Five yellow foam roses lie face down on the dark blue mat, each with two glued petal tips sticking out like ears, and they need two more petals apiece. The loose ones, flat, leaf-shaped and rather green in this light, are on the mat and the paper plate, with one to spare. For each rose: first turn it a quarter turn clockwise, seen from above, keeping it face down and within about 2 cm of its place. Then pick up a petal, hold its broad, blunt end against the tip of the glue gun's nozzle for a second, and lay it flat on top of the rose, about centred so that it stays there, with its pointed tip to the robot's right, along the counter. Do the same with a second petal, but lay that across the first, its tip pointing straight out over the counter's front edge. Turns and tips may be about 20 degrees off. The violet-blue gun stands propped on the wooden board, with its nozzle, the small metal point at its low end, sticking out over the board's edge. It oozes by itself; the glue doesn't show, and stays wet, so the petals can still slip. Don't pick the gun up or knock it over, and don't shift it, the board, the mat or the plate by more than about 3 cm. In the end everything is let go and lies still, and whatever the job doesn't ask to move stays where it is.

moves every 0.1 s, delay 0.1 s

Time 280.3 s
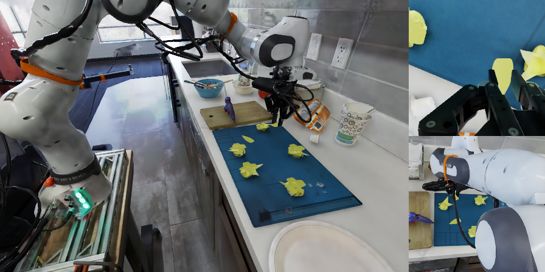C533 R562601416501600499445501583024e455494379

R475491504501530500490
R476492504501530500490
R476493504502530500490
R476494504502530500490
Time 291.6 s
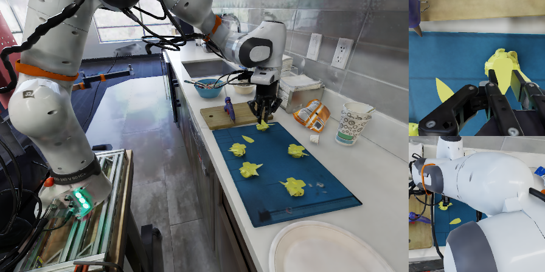C533 R551604426501600498598499519024e447490389

R505505505
R505505505
R504505504
R503504503
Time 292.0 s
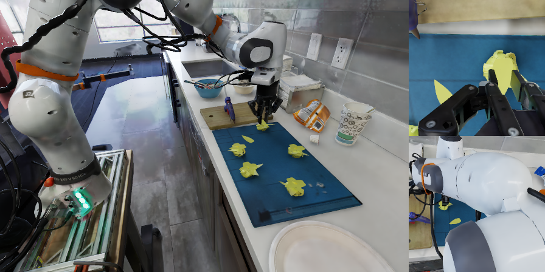C533 R552605426501600499598499519024e448491389

R501502501
hold
R498499500
R497498499
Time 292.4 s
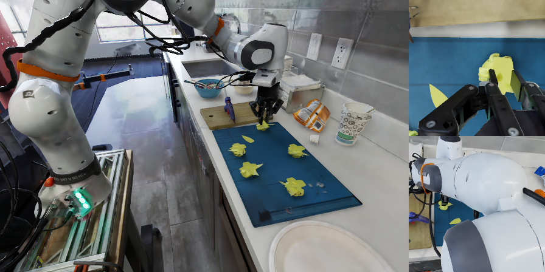C533 R553606427501600499598499518024e449492390

R497498499
R498499499
R498499499
R499499499
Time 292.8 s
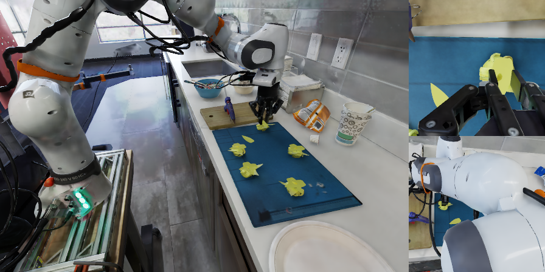C533 R553606427500600499598500519024e449492390

hold
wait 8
R499499500501500500536
R499499500501500501536
R499500500500500501536
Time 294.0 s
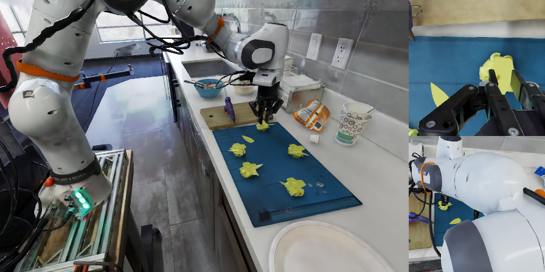C533 R553606427500600500598500519028e449492390

R499500499500500500527
R500500499500500500518
R500500499500500500509
hold
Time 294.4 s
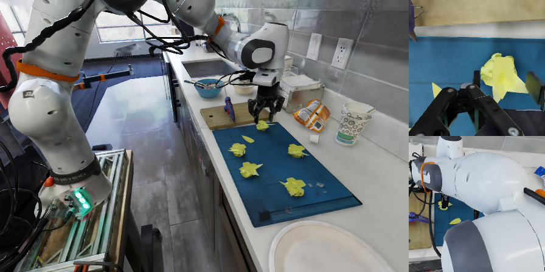C533 R552606427500600500598500519060e449492390

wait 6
R500493501
R500486501
R495480496500494500500
R490475490500489500500
R482480482500486500500
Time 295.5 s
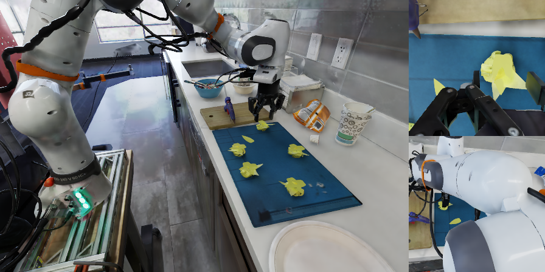C533 R552602427500600500598500521060e448491389

R475487475499484500500
R470494471499484500500
R468499469499483499500
R469504470499483498500
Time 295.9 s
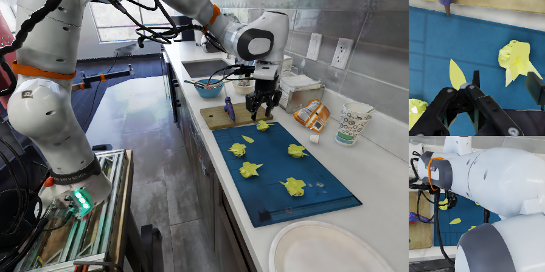C533 R546598421498600501593502536060e443485385

R470507470499483497500
R473514473499484497500
R478519477499485497500
R485516484499489496500
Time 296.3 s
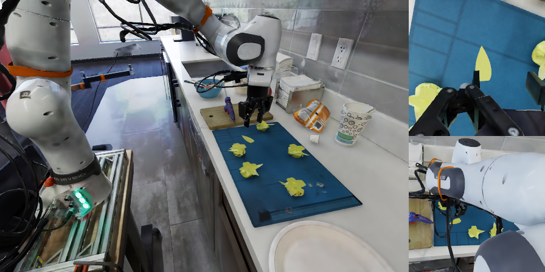C533 R538601412497600501586502550060e438480380

R493518490499493496500
R498517495499496496500
R501517497499498497500
R504513498498499497500
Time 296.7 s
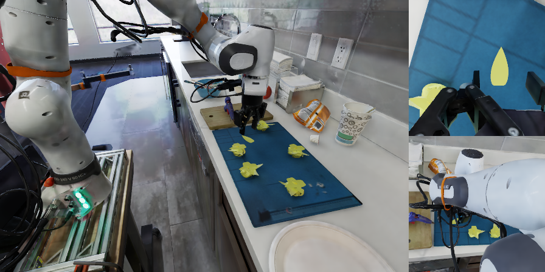C533 R533606409497600501583502556060e437479379

R506513498498499497500
R508513499499499497500
R509515499499499497500
R509516499499499497500
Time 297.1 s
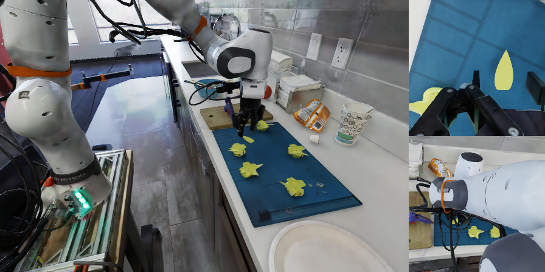C533 R532608409498600501583502556060e437480379

R509516499499499497500
R509516500499500497500
R509514500
R509511500
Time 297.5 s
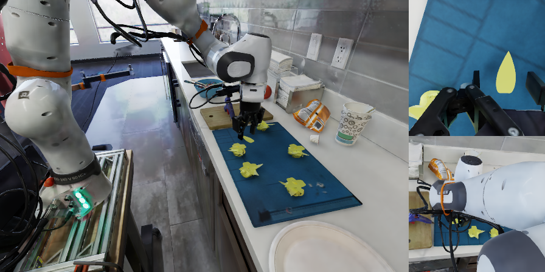C533 R532611409498600501582501557060e438480380

R509508501
R509506501
R509506501
R507505500
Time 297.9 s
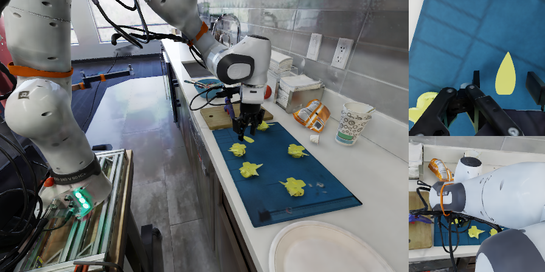C533 R533612409499600501582501557060e439481380

R505504500
R504502499
R503500500
R502499500
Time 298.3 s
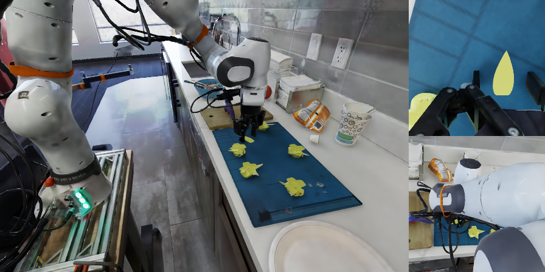C533 R534613409500600500582500557060e440482381

R502499501
hold
hold
hold
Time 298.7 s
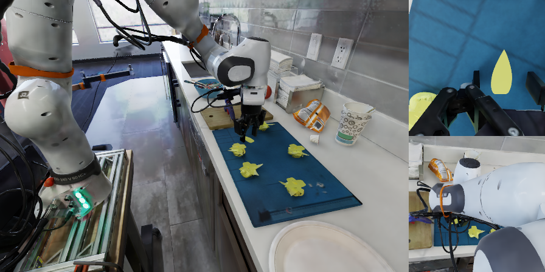C533 R535613409501600500582499557060e440482381

hold
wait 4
R499499499500500501460
R499499499500500501460
R499499499500500501460
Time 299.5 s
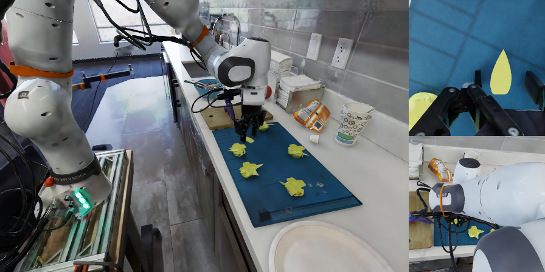C533 R535613409501600500583499556052e440482381

R498499500500499501460
R499500500500499501463
R499500500500499500472
R499500500500499500476
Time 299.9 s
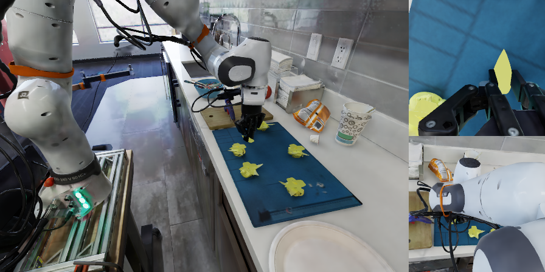C533 R535613409500600500583500556024e440482381

R499500500500499500476
R499500500500499500476
hold
hold
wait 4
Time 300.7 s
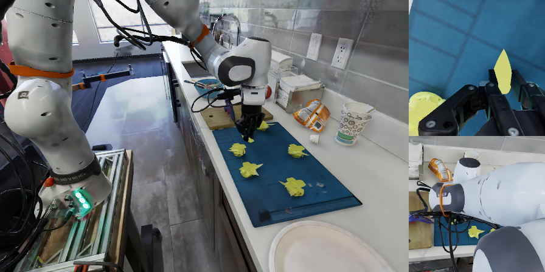C533 R535613409500600500582500557024e440482381

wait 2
R500492500
R500485500
R499473500
R499463500
R498465501500491500490
R498472501500484500490
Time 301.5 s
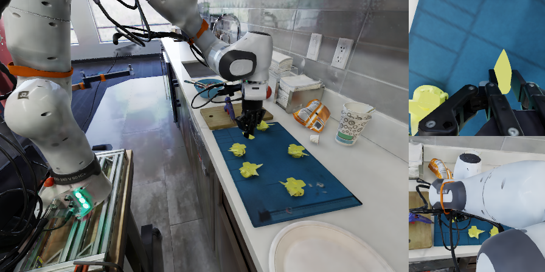C533 R535608409500600500581500558024e439481380

R497481502500477500490
R496488502500475500490
R496491503500473500490
R496491503500473500490
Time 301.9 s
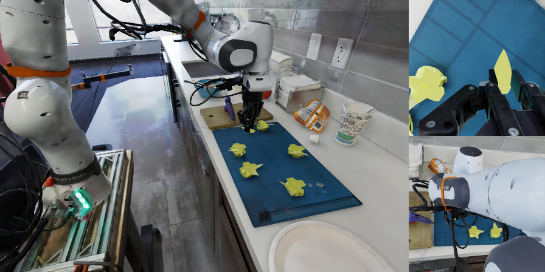C533 R534603410500600499566501575024e436479378

R496490504501473500490
R496490504501473500490
R496490504501473500490
R495490504500472500490
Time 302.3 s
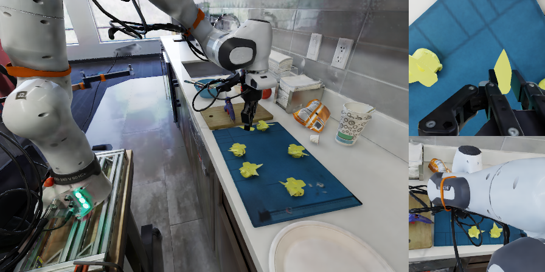C533 R534602411500600500543500590024e435478378

R495491505500472499490
R494491505500472499490
R494492505500473500490
R493493505500473500490
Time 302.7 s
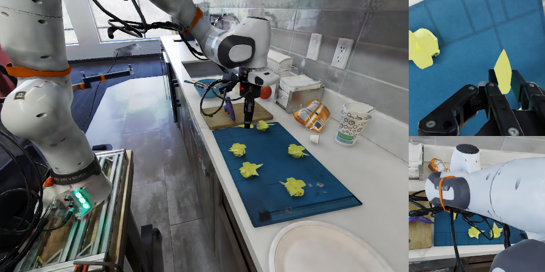C533 R533600413500600499515501599024e435478377

R493494505501473500490
R493494505501472500490
R493495504501472500490
R493495504500473499490
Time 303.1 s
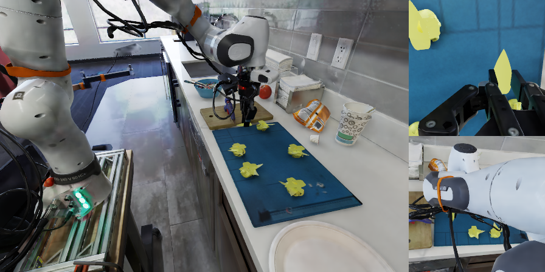C533 R532600415500600500486500599024e435478377

R493495504500473499490
R492495505500473499490
R492496505500472499490
R492496504500472499490
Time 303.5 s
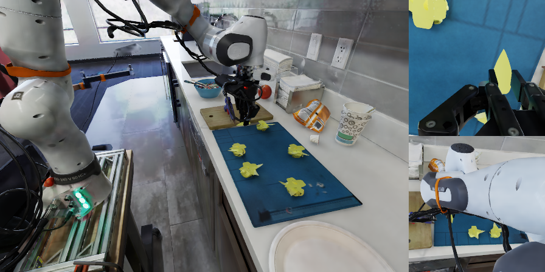C533 R531600417500600500459500591024e434478377

R492496503501472500490
R492496503501473500490
R492497503501473499490
R492497504500473499490
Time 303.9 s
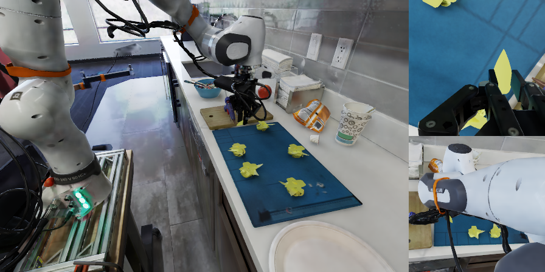C533 R530600418499600500435500576024e434477377

R492498504500473499490
R493498505500472499490
R493499504501472499490
R494500503501473499490
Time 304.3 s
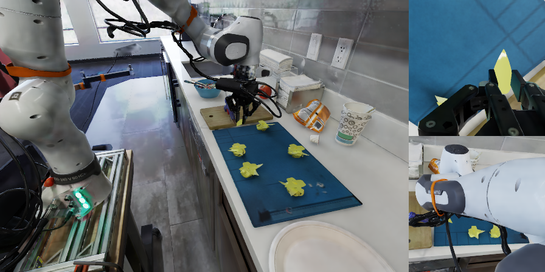C533 R529600420499600500416499554024e434477377

R495501503501473499490
R495501503501473499490
R496502503501472498490
R497503503501472498490
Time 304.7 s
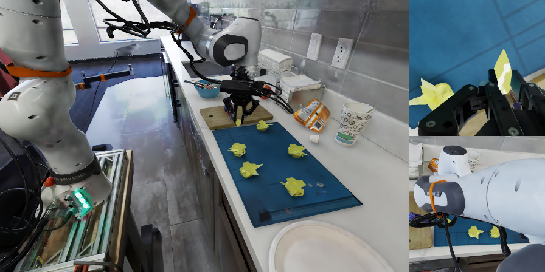C533 R527601421498600500404498528024e434477376

R498504503501472498490
R500505503501473498490
R501506504501473498490
R502508504501474498490
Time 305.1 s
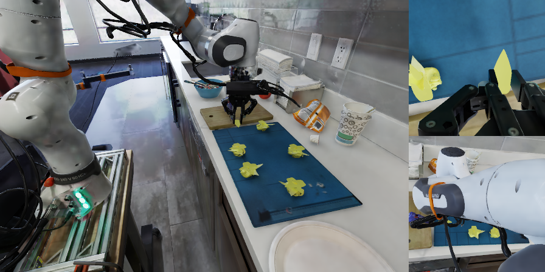C533 R526602422498600499400498500024e435477376

R502515505502482498490
R503520505502490498490
R503522505502495497490
R504518505502498497490
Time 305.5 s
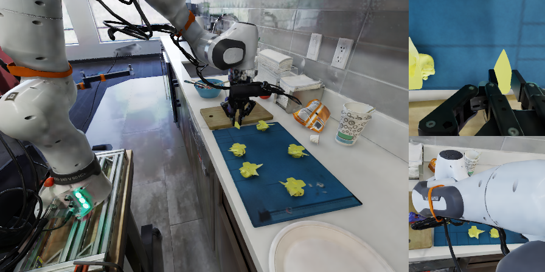C533 R525605423497600499402497482024e436478376

R504515507502499497490
R504511508502499497490
R503509509502500497490
R503509509502500497490
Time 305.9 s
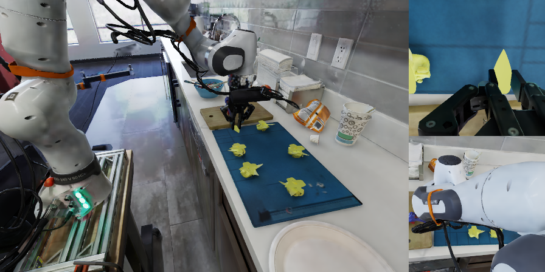C533 R525609423498600499402497480024e438480377

R503507511501500497490
R503505512
R503504512501501497490
R504502511502502497490
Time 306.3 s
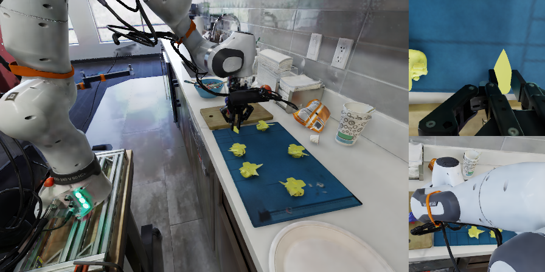C533 R524611425497600499402497479024e439480377

R505502509502502497490
R505502507502503497490
R505502507501503498490
R505502506501503498490
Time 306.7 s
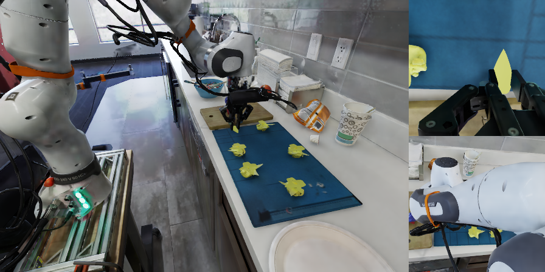C533 R524611426498600499402498478024e439480378

R504502506501502498490
R504501504
R502501502
hold
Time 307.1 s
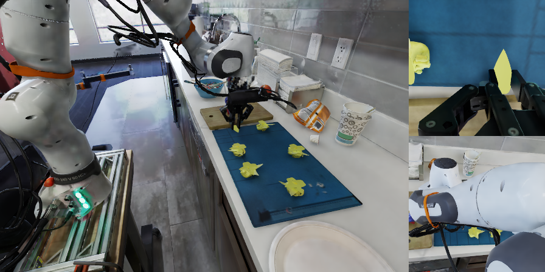C533 R525611427500600500402500480024e439481378

hold
R501499498
R501499498
hold
hold
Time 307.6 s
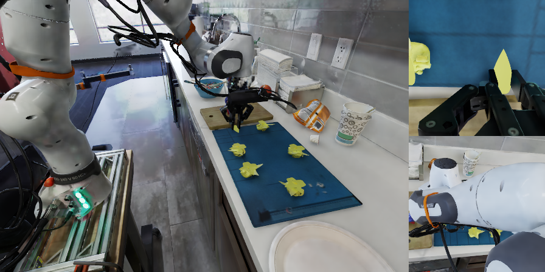C533 R525612427500600500402500481024e439481378

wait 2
R501497500
R502495500
R502494500500500499490
R502493500
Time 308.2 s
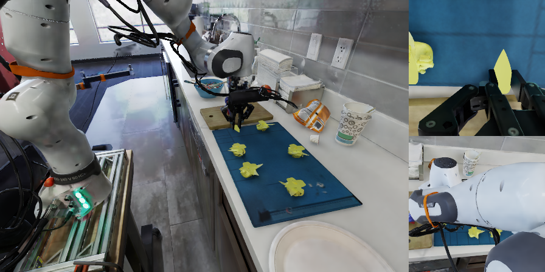C533 R526611427500600500402500481024e439481378

R501492499
R500492499500500499490
R499493499
R498494498
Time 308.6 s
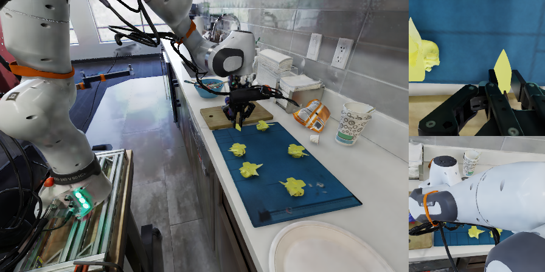C533 R527610428501600501402501481024e439481378

R497495498
R497495498
R497496498
R497496498
R496497498
